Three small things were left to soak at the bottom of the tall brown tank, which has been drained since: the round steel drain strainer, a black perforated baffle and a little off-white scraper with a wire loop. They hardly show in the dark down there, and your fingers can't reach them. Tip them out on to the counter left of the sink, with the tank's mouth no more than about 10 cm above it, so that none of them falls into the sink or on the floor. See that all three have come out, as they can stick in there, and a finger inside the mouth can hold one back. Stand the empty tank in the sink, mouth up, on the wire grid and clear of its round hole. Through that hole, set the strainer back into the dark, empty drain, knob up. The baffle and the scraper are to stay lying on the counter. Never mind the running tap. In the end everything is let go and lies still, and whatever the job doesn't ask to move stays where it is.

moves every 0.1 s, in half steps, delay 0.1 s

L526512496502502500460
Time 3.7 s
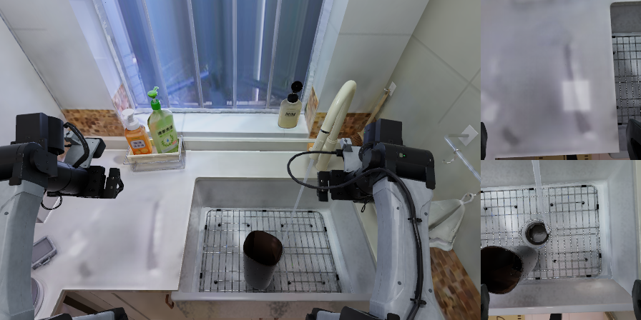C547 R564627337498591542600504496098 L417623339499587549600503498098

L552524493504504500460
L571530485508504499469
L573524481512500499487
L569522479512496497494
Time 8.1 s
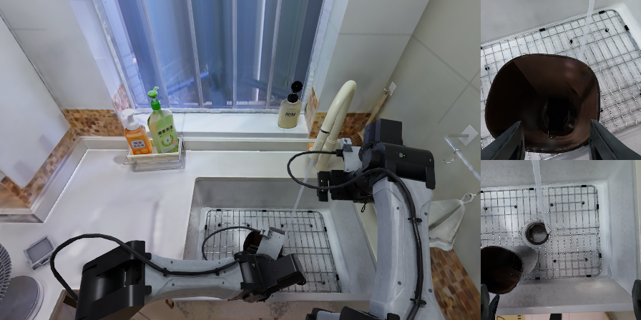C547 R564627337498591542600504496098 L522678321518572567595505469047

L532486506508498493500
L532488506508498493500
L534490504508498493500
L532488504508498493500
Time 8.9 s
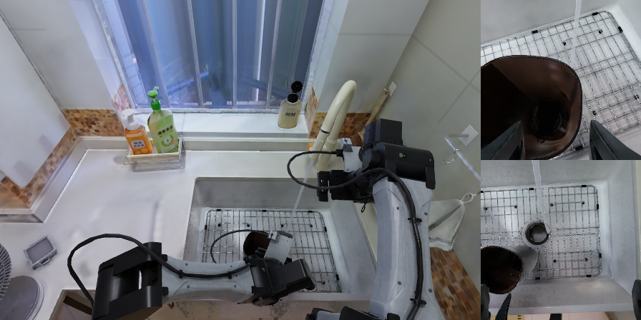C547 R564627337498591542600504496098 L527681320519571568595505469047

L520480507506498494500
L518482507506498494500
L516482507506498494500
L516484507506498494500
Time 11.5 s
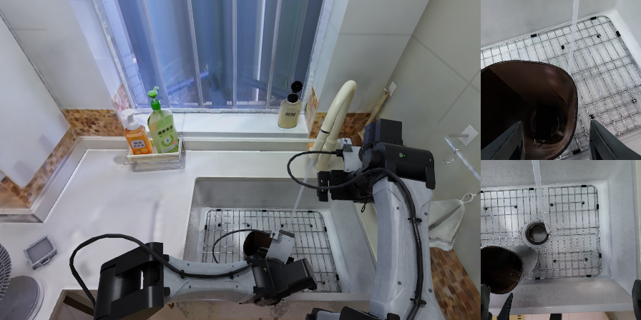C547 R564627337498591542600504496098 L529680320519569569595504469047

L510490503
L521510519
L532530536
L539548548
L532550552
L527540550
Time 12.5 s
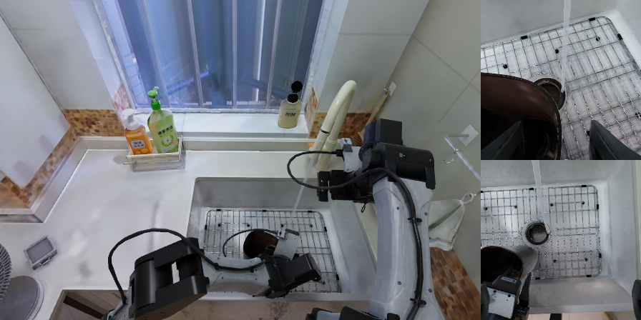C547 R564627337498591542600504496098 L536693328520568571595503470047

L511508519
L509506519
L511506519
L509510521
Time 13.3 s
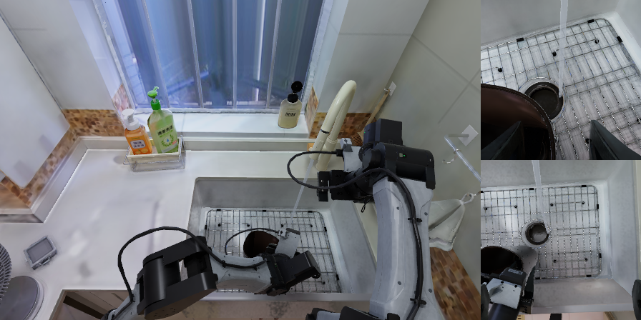C547 R564627337498591542600504496098 L538696331521567571595502470047

L499518510
L499518510
L499518510
L499518510
L498516506
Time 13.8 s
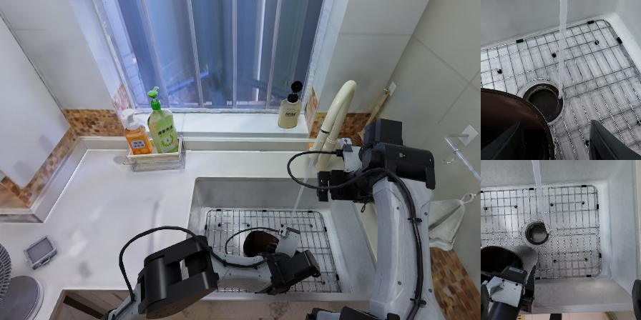C547 R564627337498591542600504496098 L538697332521567571595502470047

L498512500
L500504498
L500504498
L500504498
L500504498
L500504498
L500504498
L500504498
L500504498
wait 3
L500502500500500500460
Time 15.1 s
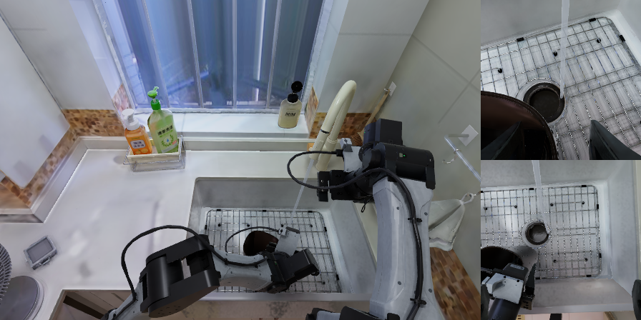C547 R564627337498591542600504496098 L538698333520568571595503470047

L500502500500500500460
L498502498500498500476
L498498498500498500484
L498498498500498500484
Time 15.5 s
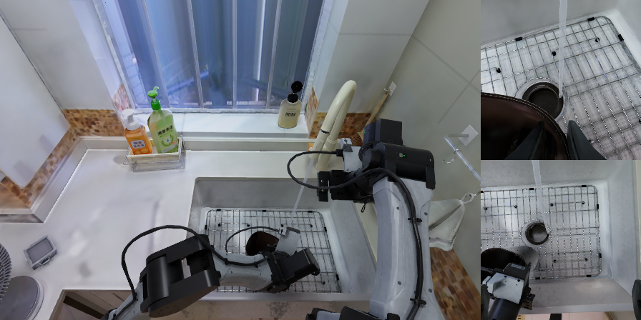C547 R564627337498591542600504496098 L538698333521568570595503469017

L498498498500498500484
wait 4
L498470498
L500440500
L493410516500496496490
L488380533501492490490
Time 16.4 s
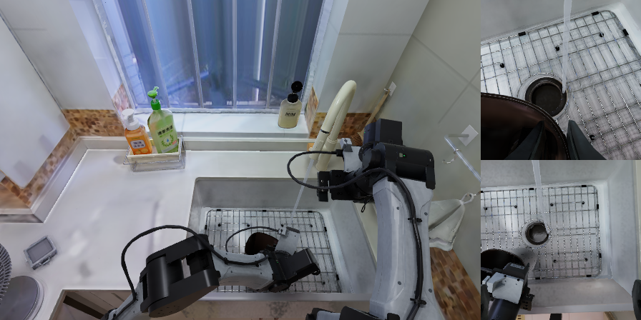C547 R564627337498591542600504496098 L537698332517571568595505470016

L482374561505486480486
L480370586508480471487
L495374573514484471487
L493378571514482471490
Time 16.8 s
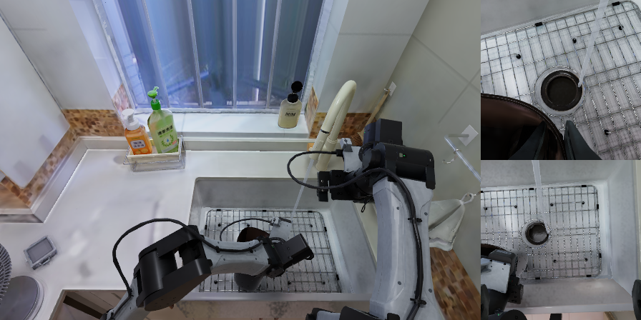C547 R564627337498591542600504496098 L530696338511576564597506476014

L499386550514488475490
L486382561510482469490
L473374572506478466490
L471370572506478464490
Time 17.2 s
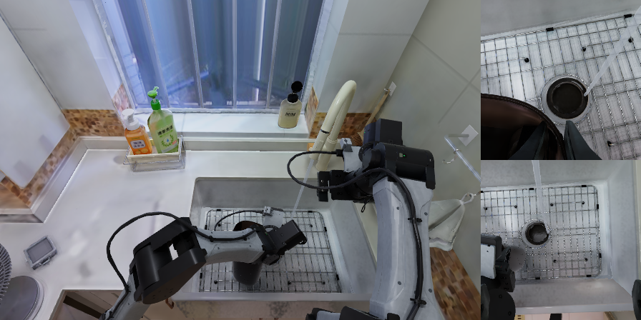C547 R564627337498591542600504496098 L525694345509579561599500485014

L466370560503478456490
L463374545499478450490
L446386534494476446490
L432402531492474446490
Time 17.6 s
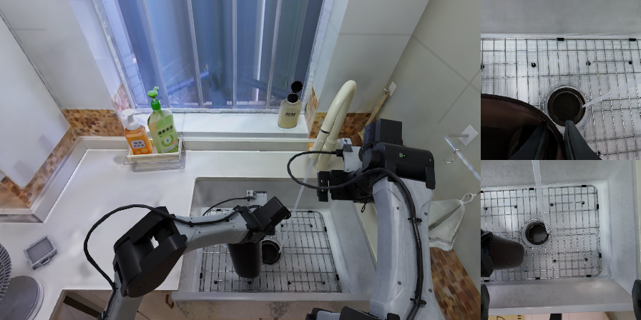C547 R564627337498591542600504496098 L518687352513581557599486497014

L455420523497482458490
L455424521499482460490
L453422521499480458490
L455420521501482462490
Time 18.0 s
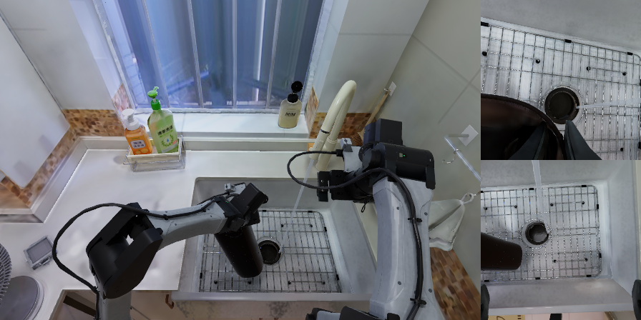C547 R564627337498591542600504496098 L507685356518584552595472512014

L450412529503478460490
L446410530503476458490
L450414525503478460490
L446412526505478460490
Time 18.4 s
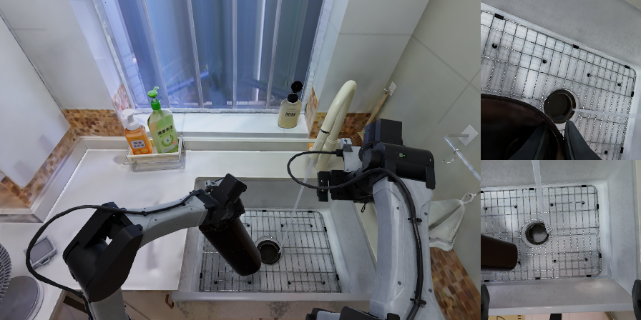C547 R564627337498591542600504496098 L495682360522584549587461529014

L442412526507476459490
L447414524507478461490
L446408526507478461490
L446406526507478461490
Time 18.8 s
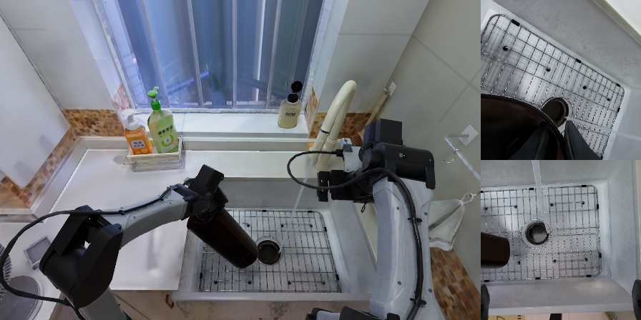C547 R564627337498591542600504496098 L483678364525584549577452542014

L445408522507478461490
L441410518507476461490
L439412516507476461490
L443414514508478463490
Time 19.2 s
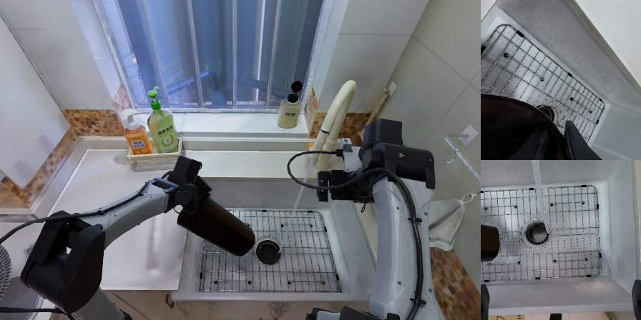C547 R564627337498591542600504496098 L471673369528581551563444554014

L441412514510478463490
L439412514512478463490
L443414512512478463490
L441418510514478463490
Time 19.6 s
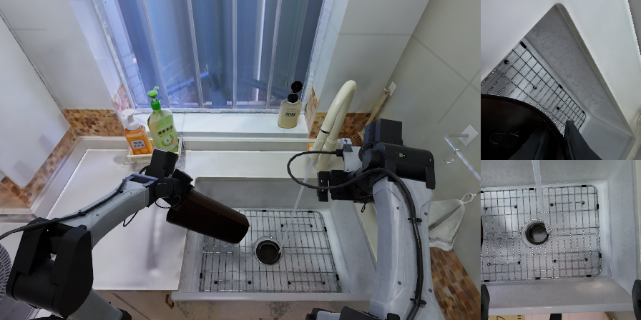C547 R564627337498591542600504496098 L458669373530579554547439563014

L441424510513478461490
L445426510514480463490
L443426512516480463490
L441426514520480463490
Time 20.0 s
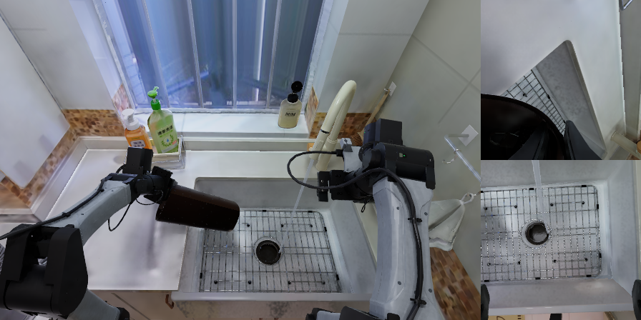C547 R564627337498591542600504496098 L445667375531576557529436571014

L447428512520482463490
L445436510520482463490
L445444510519482461490
L451450509520484463490
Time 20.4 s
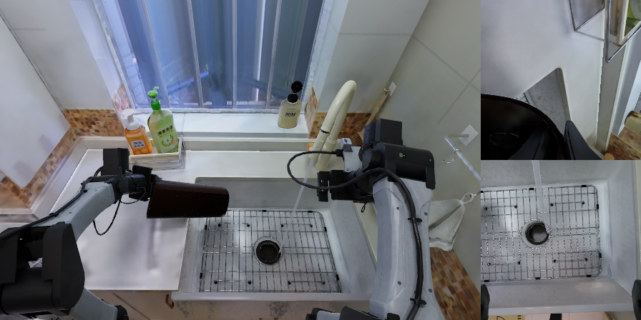C547 R564627337498591542600504496098 L433666378532571563512431572014

L448460507517486461490
L448474507517488457490
L454482505515490459490
L458486503513494457490
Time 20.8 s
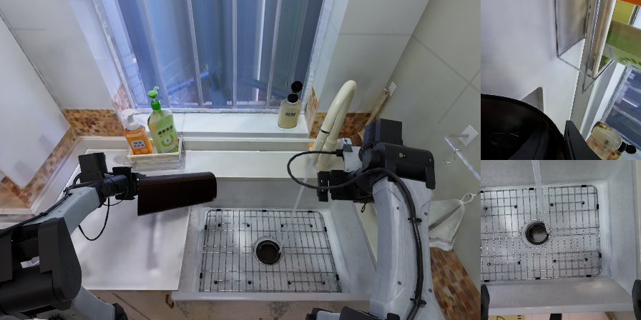C547 R564627337498591542600504496098 L418666380533561572490427567014

L468482502515498457490
L474476504517500457490
L492470499514502465490
L504472496515510459490
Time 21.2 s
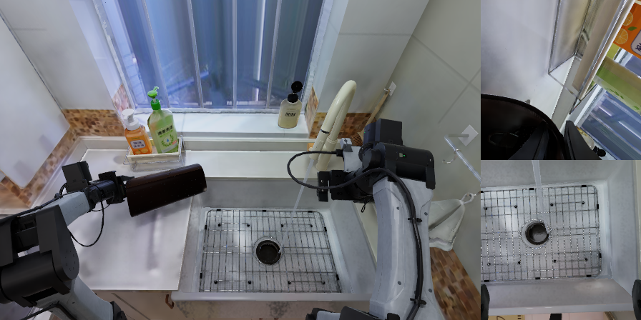C547 R564627337498591542600504496098 L410670381536555576476427564013

L510472497519514455490
L512472495515514457490
L521472489511516457490
L525464490513520459490
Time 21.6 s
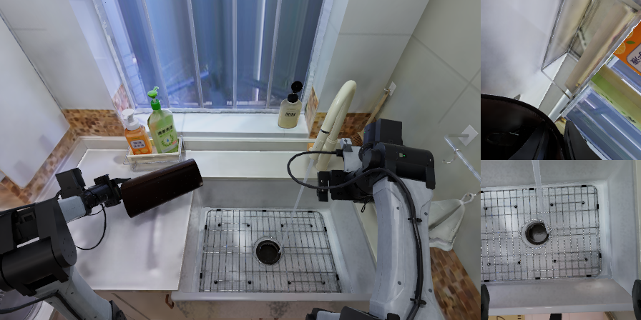C547 R564627337498591542600504496098 L407673382544545577465429561013

L525462490515522459490
L523464488513522459490
L525462488511524459490
L525462486511526459490
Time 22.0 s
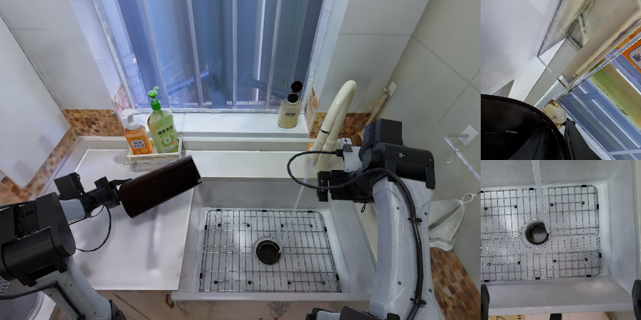C547 R564627337498591542600504496098 L407674382555534576457434561013

L525458488511528461490
L523454488512528463490
L522448493512530465490
L518444495512532467490
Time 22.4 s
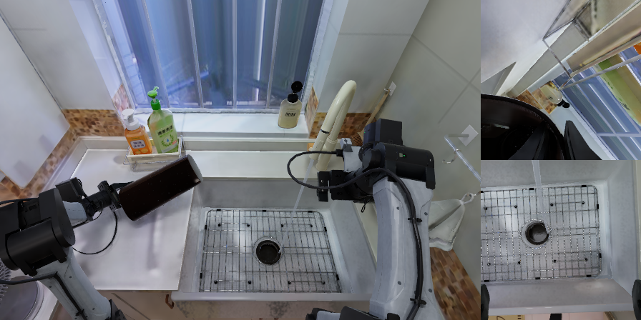C547 R564627337498591542600504496098 L409676381565525572452440564013

L516442495512532469490
L514442493512534471490
L513444491510532473490
L511448491511530477490
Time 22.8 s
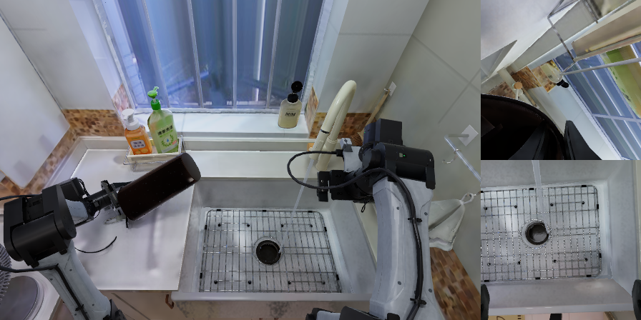C547 R564627337498591542600504496098 L411675382575514565451445568013

L511454489507524484490
L509460491505516490490
L506456494510512495490
L504458496510510497490
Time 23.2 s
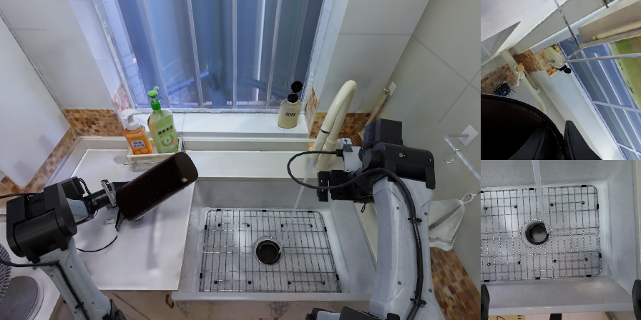C547 R564627337498591542600504496098 L412674381580508559452449572013

L504460496510508497490
L502462496508508497490
L504464494506508498490
L504468494504508498490
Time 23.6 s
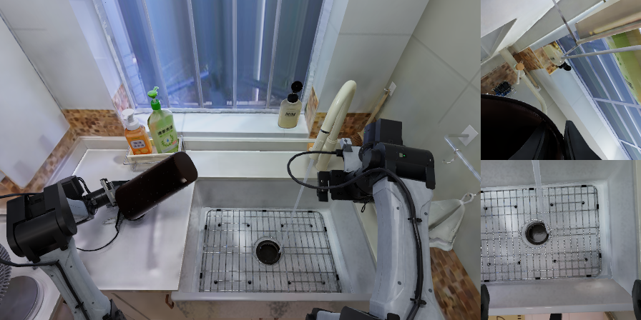C547 R564627337498591542600504496098 L411673382581507559453448571013

L504464496510508499490
L500458498516508503490
L502460498514508503490
L502464496508508499490
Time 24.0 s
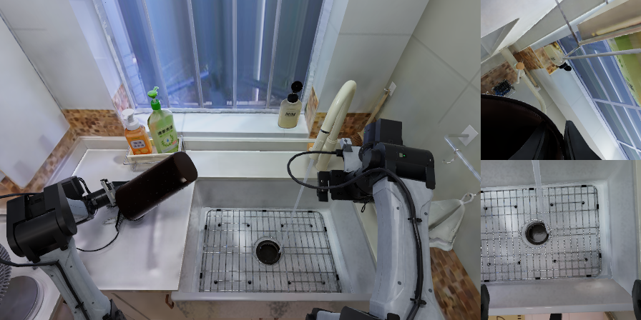C547 R564627337498591542600504496098 L412674381581507558452450572013

L502462496510508499490
L502458498514506503490
L502458498514506503490
L502462496510506499490
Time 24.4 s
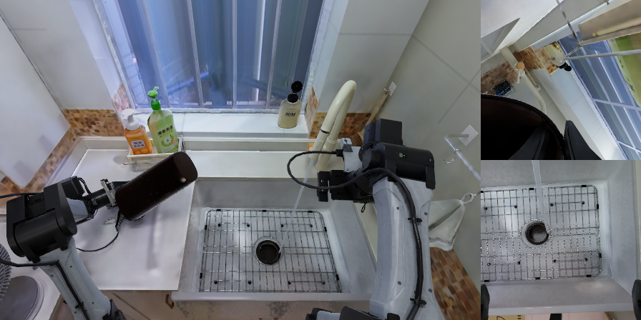C547 R564627337498591542600504496098 L412673381581507558453449572013

L504466496508508497490
L504468494504508498490
L505472492504508496490
L504466494510506501490
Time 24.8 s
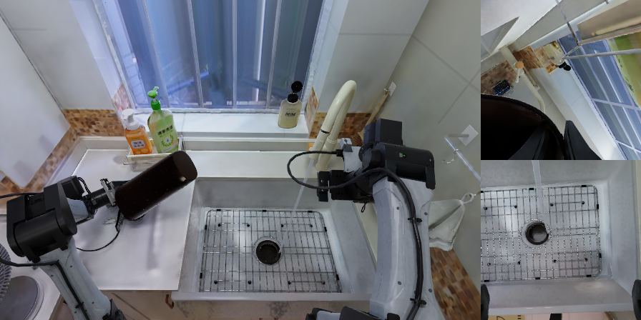C547 R564627337498591542600504496098 L412674381581507558452451573013

L502462496514506503490
L504464494510506501490
L504466494508506499490
L504468494506506500490
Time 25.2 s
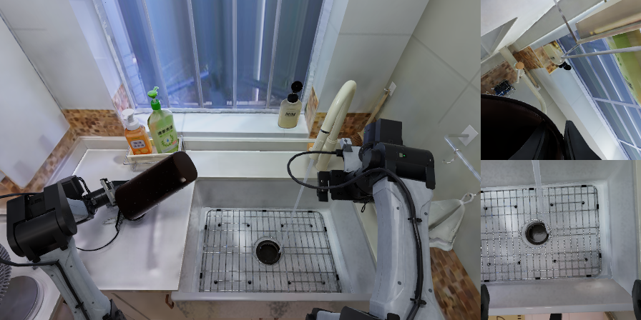C547 R564627337498591542600504496098 L411673382581507558453448571013

L503468492506506498490
L501446492509500507490
L499422492511492515490
L498390496522484533490
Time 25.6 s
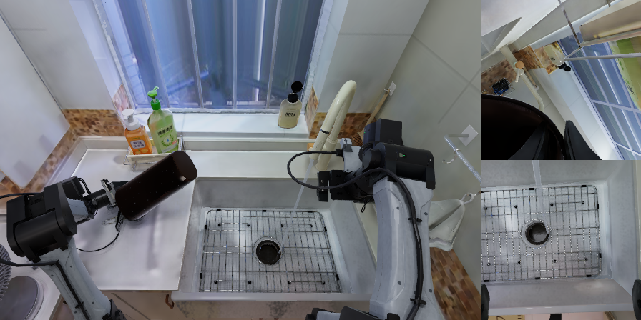C547 R564627337498591542600504496098 L412674381580509559451455574013

L498362500531478548490
L522374501530482554490
L546396503528486558490
L573426507526496560490
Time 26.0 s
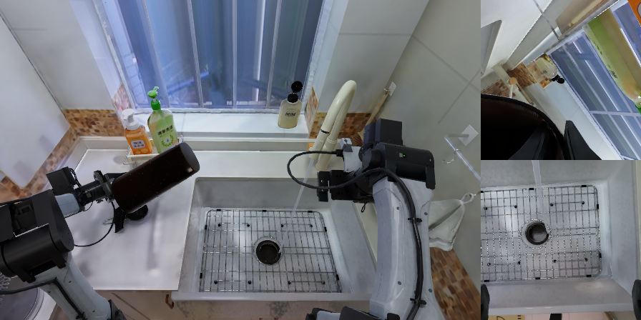C547 R564627337498591542600504496098 L412660382570521568454440566013

L587440508524502561490
L562448504523504547490
L561446506525506544490
L571444505525510544490
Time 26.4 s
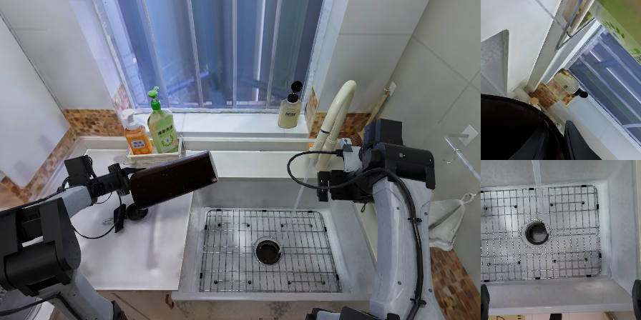C547 R564627337498591542600504496098 L424660383565536567471430566013

L565438506525510540490
L575426509531516540490
L575418513533516540490
L563414516534514536490
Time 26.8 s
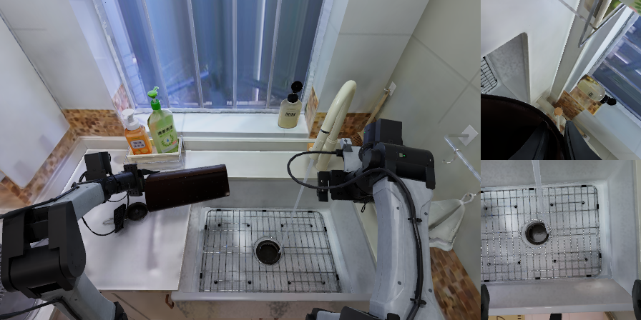C547 R564627337498591542600504496098 L436663383562549561489428568013

L571410515534518536490
L577410515535520538490
L569408513536518534490
L575410513538520534490
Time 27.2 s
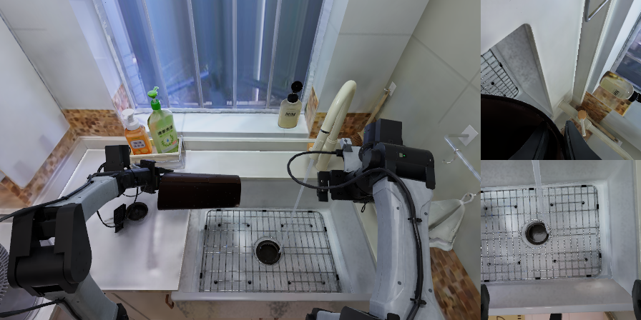C547 R564627337498591542600504496098 L449663384560557557510425565013

L577416513536520534490
L563414514536518530489
L571422515536520530489
L575436515534522532489
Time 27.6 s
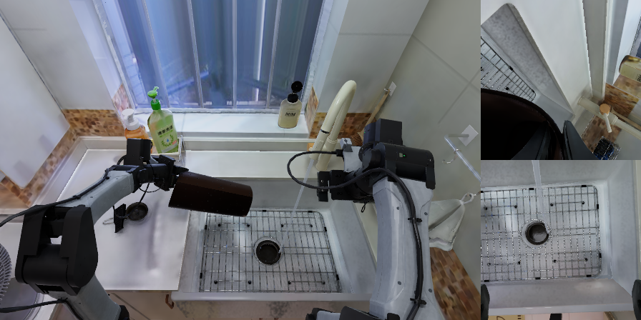C547 R564627337498591542600504496098 L459661384557562554526424559011

L561442516532518528490
L569456513530520528490
L571468513530520532490
L557464516528516526490
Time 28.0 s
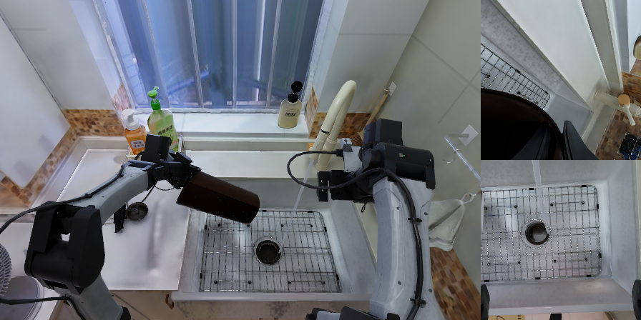C547 R564627337498591542600504496098 L470662384552567553546426549011

L563470514530518528490
L565476516532518530490
L553472518530514526490
L561476518532518528490
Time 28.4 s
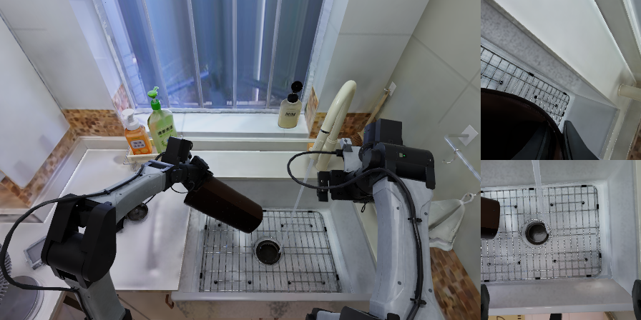C547 R564627337498591542600504496098 L479667383547572551560432541011

L566472524536518532490
L552462525534514524490
L554460522536516528490
L558458524538518532490
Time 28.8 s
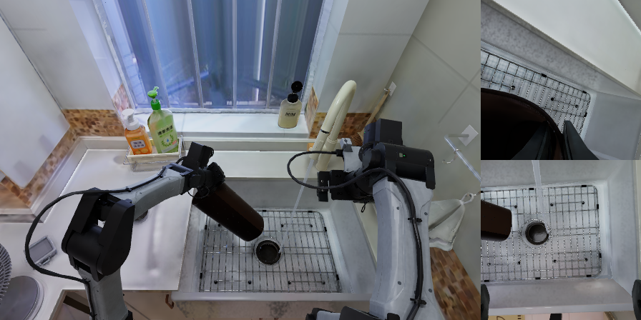C547 R564627337498591542600504496098 L489674382540577550575441530011

L558454528541518537490
L560454522541518541490
L545450519541516543490
L529446520541514545490
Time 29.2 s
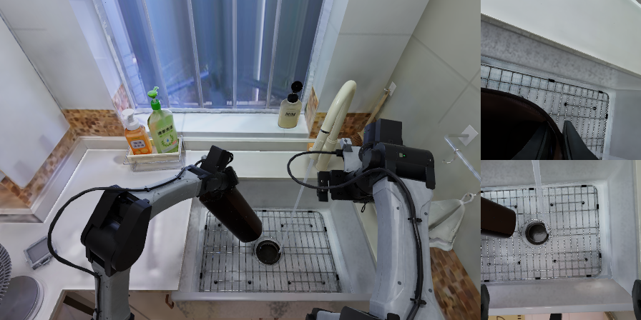C547 R564627337498591542600504496098 L498677383531578554588456514011

L512446523539512548490
L502448524539510549490
L495454522539508549490
L493462520540508551490
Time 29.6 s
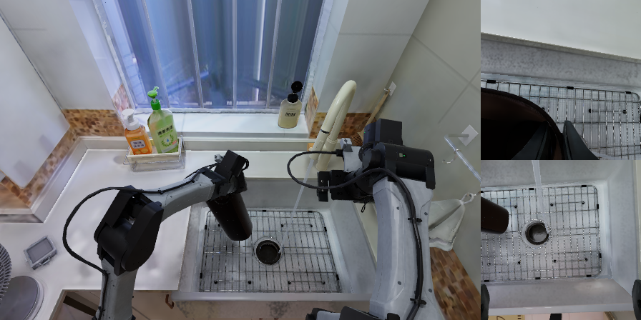C547 R564627337498591542600504496098 L500679383516578560597477504011

L493486520537506548490
L493508522535506544490
L489508515526504534490
L484524503516500527490
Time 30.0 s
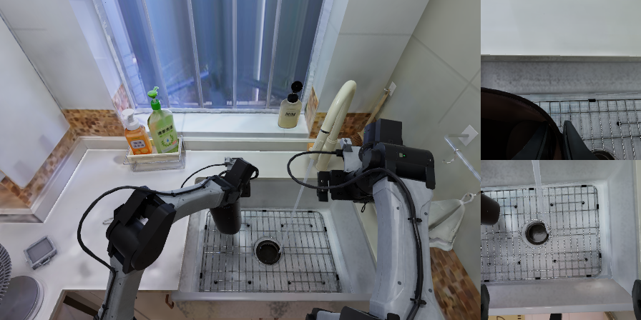C547 R564627337498591542600504496098 L500685385505573568600496497011

L486520505515500515490
L495514508517500509490
L496508504513500509490
L496502504513500509490
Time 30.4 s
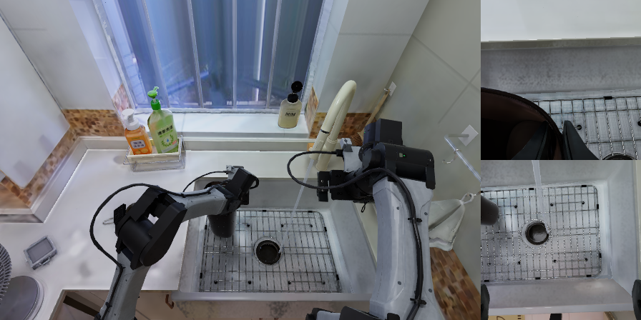C547 R564627337498591542600504496098 L499693385503572569600499497011

L496494506515500507490
L498488506514500505490
L498484504512500505490
L496490502511498507490
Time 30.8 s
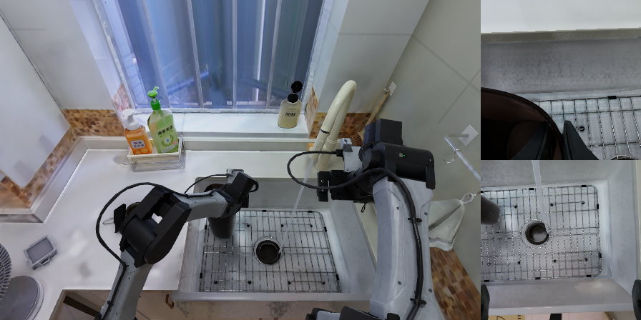C547 R564627337498591542600504496098 L499696385502571570600500497011

L496498500509498507490
L496504500508498505490
L496508502508498505490
L494512500506498506490
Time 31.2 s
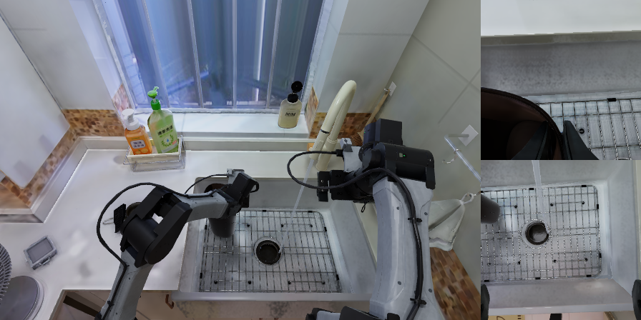C547 R564627337498591542600504496098 L499696386502570572600500497011

L494514496504500506490
L494514494504500506490
L493514492502500506490
L493514492502498506490
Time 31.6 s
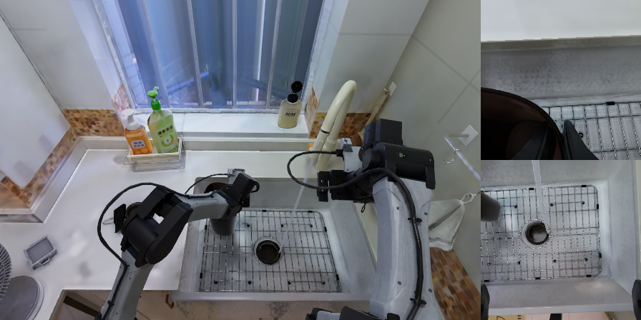C547 R564627337498591542600504496098 L500696386503569573600500496011

L493514490502498506490
L491514493502498506490
L491516493500498506490
L491514493502498506490
L493514492502498506490
L491516493501498508540
L491514493502498506540
L491512493502498506529
L493506492
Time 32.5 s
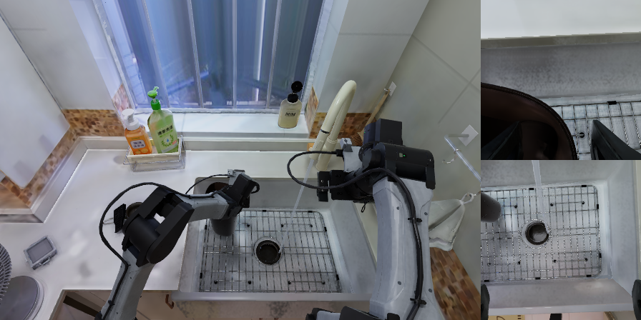C547 R564627337498591542600504496098 L499697386502569573600500496051

L493506492
L493506492
L493506492
L493508490
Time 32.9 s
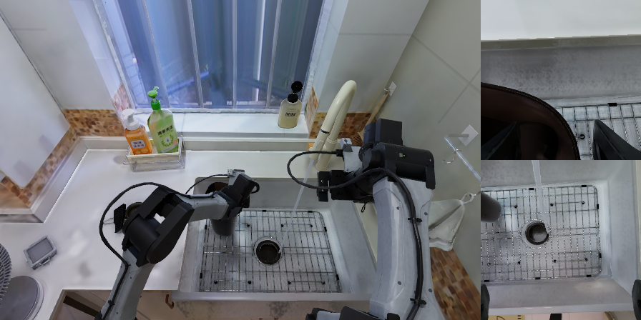C547 R564627337498591542600504496098 L499697387501568574600501498052

L493508490
L495508490
L497480490
L497452490
